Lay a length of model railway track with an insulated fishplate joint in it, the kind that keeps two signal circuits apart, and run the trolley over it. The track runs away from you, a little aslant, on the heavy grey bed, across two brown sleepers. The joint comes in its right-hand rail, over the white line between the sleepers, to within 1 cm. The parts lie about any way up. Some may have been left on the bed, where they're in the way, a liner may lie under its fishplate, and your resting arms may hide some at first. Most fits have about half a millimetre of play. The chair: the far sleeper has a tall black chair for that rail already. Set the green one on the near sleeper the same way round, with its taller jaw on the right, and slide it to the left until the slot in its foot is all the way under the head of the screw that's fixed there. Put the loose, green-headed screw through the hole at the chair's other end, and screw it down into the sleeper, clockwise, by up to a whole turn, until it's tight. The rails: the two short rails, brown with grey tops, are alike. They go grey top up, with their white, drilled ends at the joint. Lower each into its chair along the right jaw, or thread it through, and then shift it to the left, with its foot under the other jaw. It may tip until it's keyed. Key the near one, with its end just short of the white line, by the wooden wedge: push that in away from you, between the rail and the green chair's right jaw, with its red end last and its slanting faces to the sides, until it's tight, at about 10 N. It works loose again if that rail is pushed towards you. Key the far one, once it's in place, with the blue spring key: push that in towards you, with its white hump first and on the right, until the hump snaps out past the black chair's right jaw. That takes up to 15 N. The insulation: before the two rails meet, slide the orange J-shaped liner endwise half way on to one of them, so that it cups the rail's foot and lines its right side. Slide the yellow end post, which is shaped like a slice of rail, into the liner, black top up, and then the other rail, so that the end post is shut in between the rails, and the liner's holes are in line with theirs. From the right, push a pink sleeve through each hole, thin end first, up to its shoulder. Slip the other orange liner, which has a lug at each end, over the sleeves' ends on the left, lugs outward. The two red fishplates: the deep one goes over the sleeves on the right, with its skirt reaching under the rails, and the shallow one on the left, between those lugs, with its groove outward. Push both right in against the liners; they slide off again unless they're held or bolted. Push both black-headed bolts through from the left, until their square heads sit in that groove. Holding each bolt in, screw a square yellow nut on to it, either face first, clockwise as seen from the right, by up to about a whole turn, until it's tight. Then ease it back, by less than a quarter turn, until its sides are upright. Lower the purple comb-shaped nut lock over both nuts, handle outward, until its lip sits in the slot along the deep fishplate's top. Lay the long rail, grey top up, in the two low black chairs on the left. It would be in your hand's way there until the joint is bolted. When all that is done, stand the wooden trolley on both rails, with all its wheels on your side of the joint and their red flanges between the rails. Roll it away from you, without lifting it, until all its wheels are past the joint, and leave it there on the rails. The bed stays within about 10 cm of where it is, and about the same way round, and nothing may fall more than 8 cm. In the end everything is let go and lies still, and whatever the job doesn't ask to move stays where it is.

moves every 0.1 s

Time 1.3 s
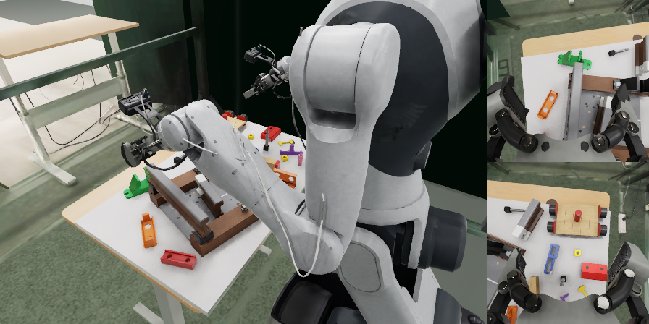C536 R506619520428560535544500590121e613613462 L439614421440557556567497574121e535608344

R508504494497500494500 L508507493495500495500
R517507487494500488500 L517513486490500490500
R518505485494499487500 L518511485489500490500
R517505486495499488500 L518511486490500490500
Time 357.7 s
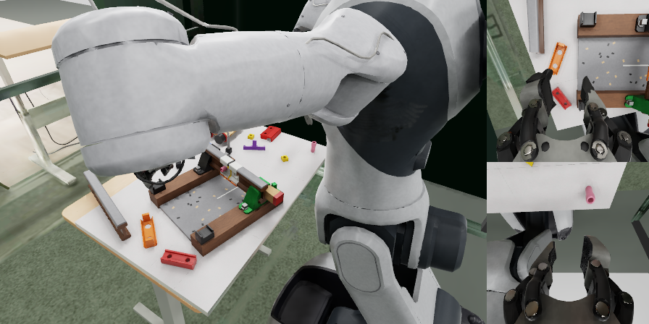C536 R562638494520597484558501582036e583506514 L447623401466586538574500567037e479527310

R507529513
R511532513
R509522508
R507518507500499499500
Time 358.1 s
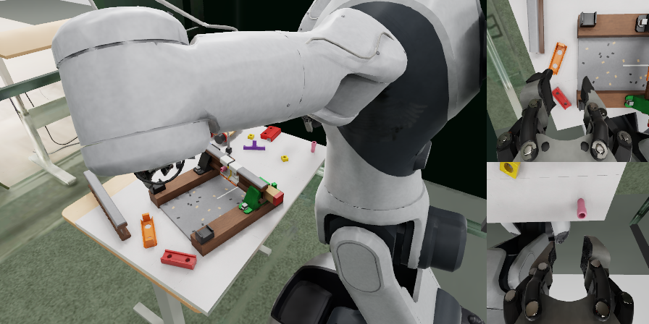C536 R565648499520597485557501582036e580513517 L447623401466586538574500567037e479527310

R505518508
R507517507
R506514506
R505511505
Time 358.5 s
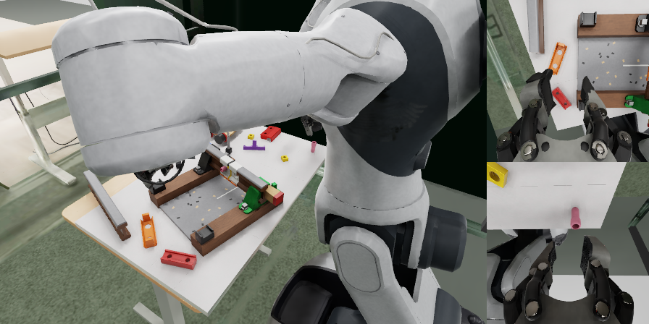C536 R566653501520597485557501582036e578518519 L447623401466586538574500567037e479527310

R504509504
R504508503
R504508503
R504508503500499500500
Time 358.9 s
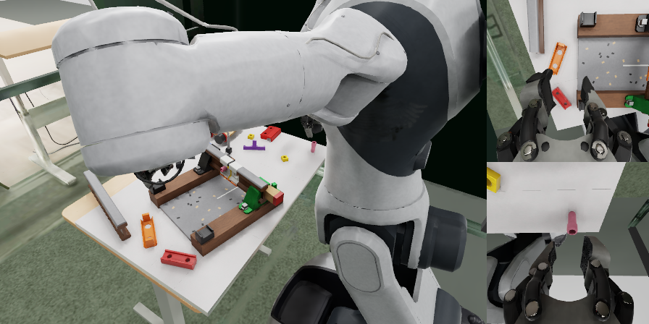C536 R567656503520597485556501583036e578520519 L447623401466586538574500567037e479527310

R504508503
R503505502
R502503501
R502502501
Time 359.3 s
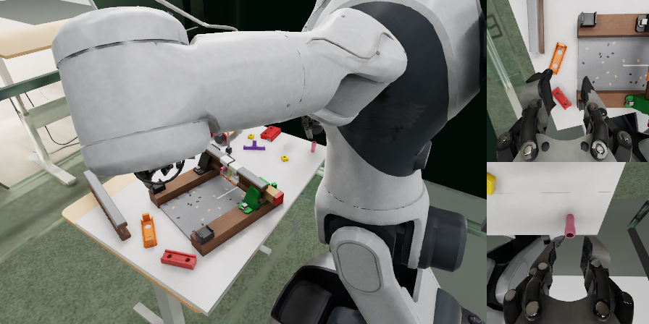C536 R567658503520597485556501583036e577522520 L447623401466586538574500567037e479527310

R502501500
hold
R502501500
R502501500
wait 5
R502507499500499500500
R503513498500498500500
R503513497
R501511497500498500500
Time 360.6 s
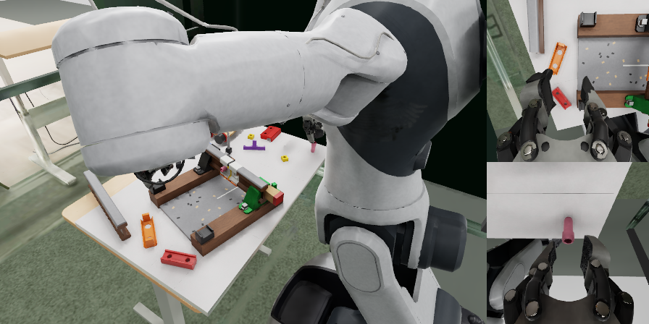C536 R569662503521597485554501584036e576525520 L447623401466586538574500567037e479527310

R500506498
R499505499
R499506500
R499507499
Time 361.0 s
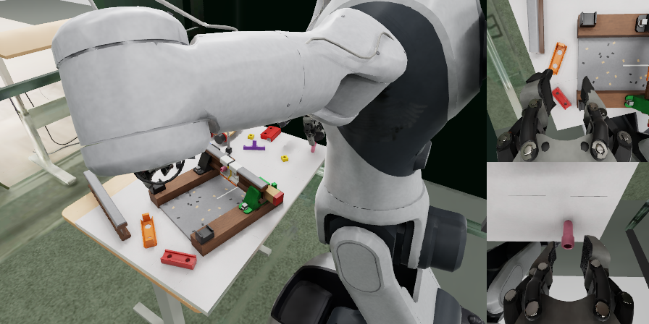C536 R570665502521597486554501584036e575528520 L447623401466586538574500567037e479527310

R499506498
R499506498
R499504499
R499502500
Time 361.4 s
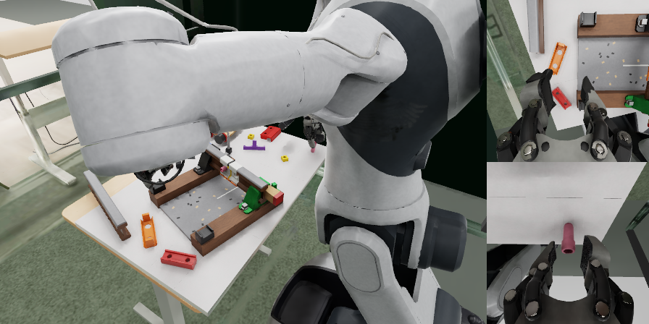C536 R570667502521597486554501584036e575529521 L447623401466586538574500567037e479527310

R498501500
R497500500500500500464
R497500500500500500464
R498500500500500500478
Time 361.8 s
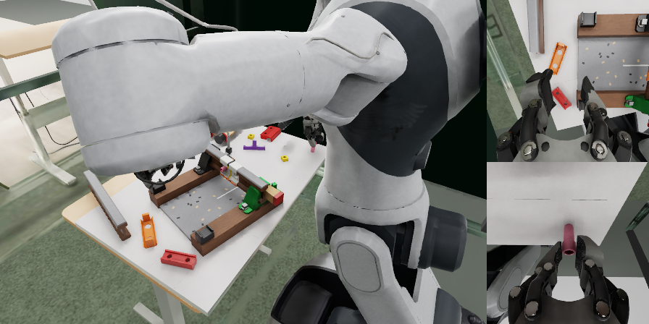C536 R570667502521597486554501584019e575529520 L447623401466586538574500567037e479527310

R499499500500500500482
R499499500500500500482
R498500500500500500482
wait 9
R498488498500499501490
R496476496499499502490
R485479490497497509490
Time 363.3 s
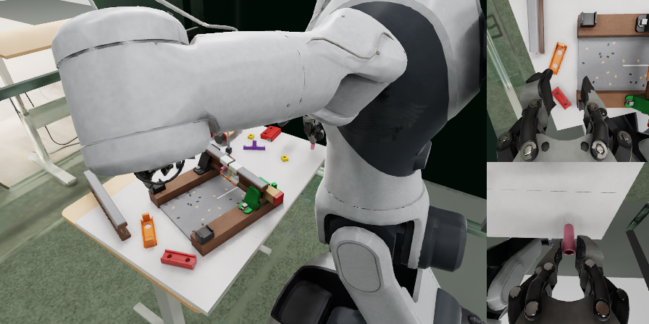C536 R568662500518597485552504585019e576525520 L447623401466586538574500567037e479527310

R477489484495494515490
R476494479494494517490
R476496478494494517490
R476496477494494516490
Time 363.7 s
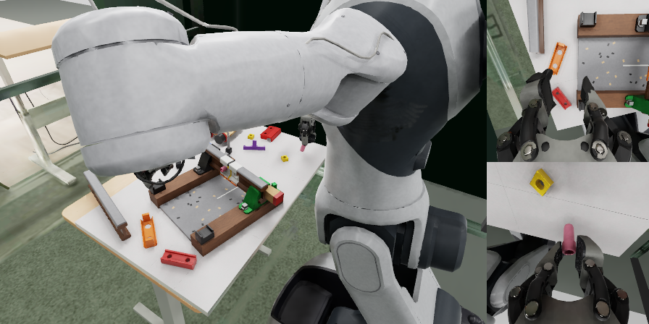C536 R557659492496597478540522589019e581524522 L447623401466586538574500567037e479527310

R475496477494494516490
R475496477493494516490
R476497476493494516490
R475497477494494516490
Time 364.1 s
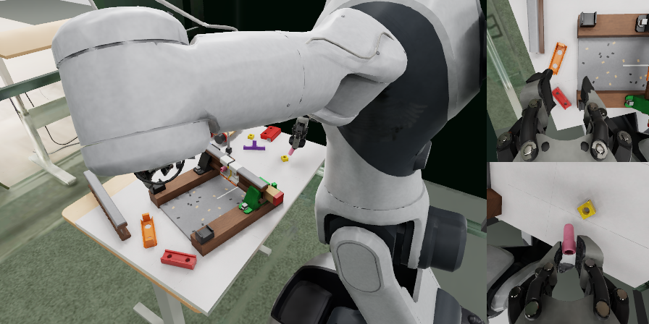C536 R546657483475591468524538589019e583527523 L447623401466586538574500567037e479527310

R476497476493494516490
R476497476493494516490e506518505
R477497478494494516490
R476497477494494516490
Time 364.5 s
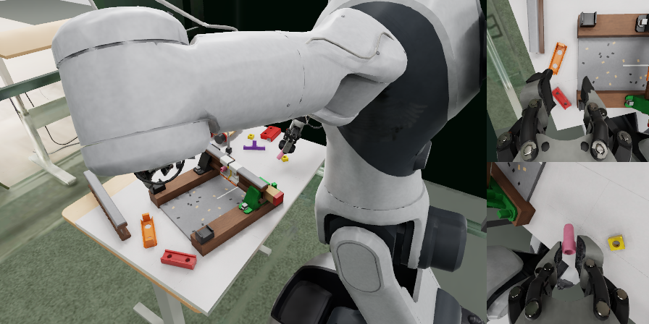C536 R535656473458580457504549587019e584534524 L447623401466586538574500567037e479527310

R476498478494494516490
R476498477493494516490
R477498477494494516490
R477498477494494516490
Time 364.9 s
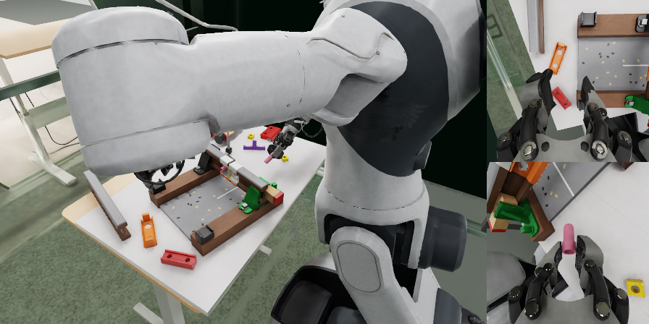C536 R525654464444563446483555582019e581543524 L447623401466586538574500567037e479527310

R477498476494493516490
R476499476494493516490
R476498476494493516490
R487500486497496508490
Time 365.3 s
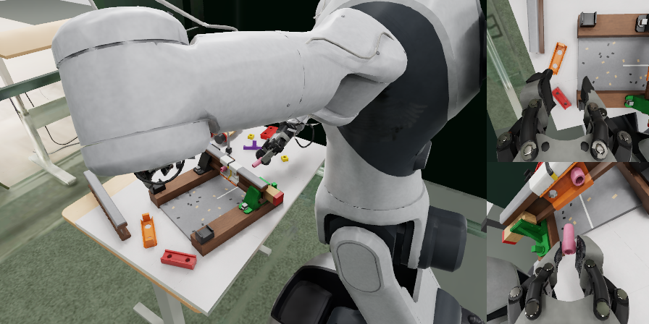C536 R515652455437545436463555575019e576553521 L447623401466586538574500567037e479527310

R489501487497497507490
R485498485496496510490
R486499485496495510490
R493500491498497505490
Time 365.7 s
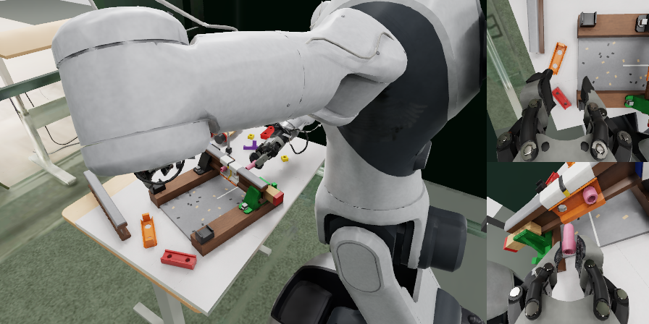C536 R510652450436534431453553570019e573559519 L447623401466586538574500567037e479527310

R494501493499498504490
R492499492498498505490
R493499492498498505490e499512496
R495500493498498504490e500510497
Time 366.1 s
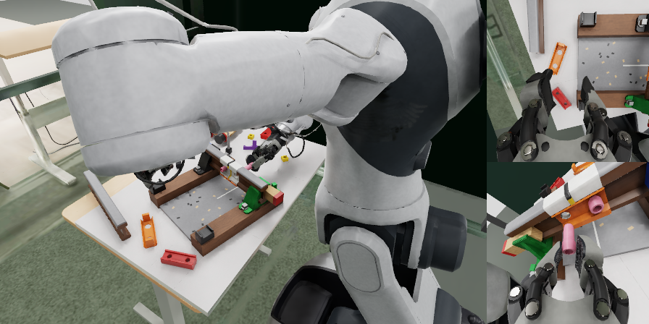C536 R507651448436528429447552568019e571563517 L447623401466586538574500567037e479527310

R495500495498499504490
R495500496499498504490
R496499495499498503490
R495499495499499503490
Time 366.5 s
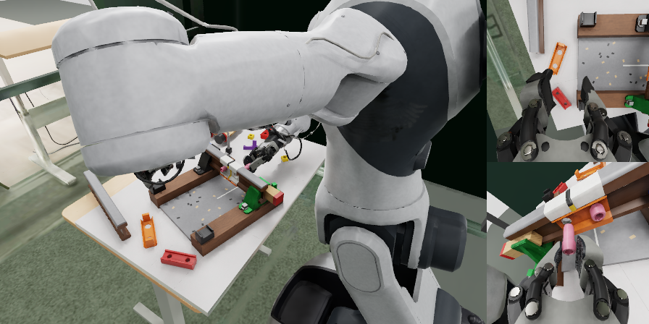C536 R505651446436524427444550566019e570565515 L447623401466586538574500567037e479527310

R497499496
R500500498
hold
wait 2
R499500497501498499490
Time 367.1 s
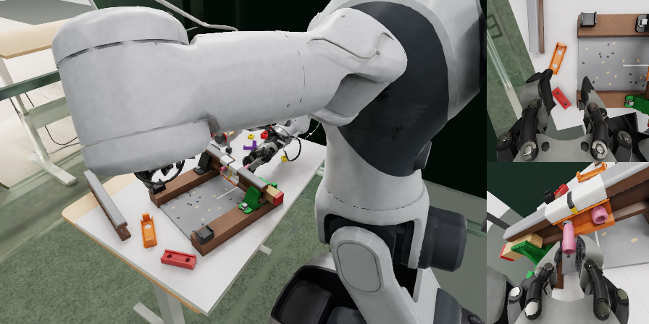C536 R504651445436523426443550565019e570566515 L447623401466586538574500567037e479527310

R498500495503498498490
R497499497503499499490
R499498499
hold
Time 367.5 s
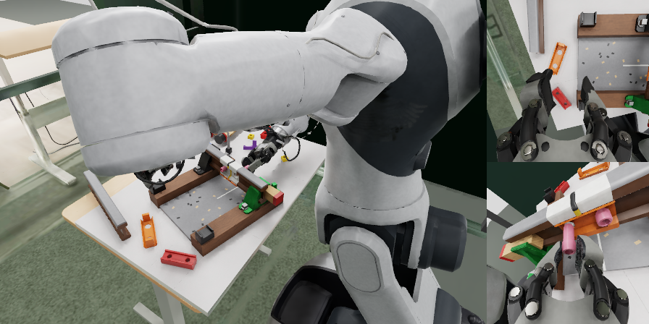C536 R504651444438525426442549565019e569565515 L447623401466586538574500567037e479527310

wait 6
R500501501
R499501500500499499490
R498501499
R497500498
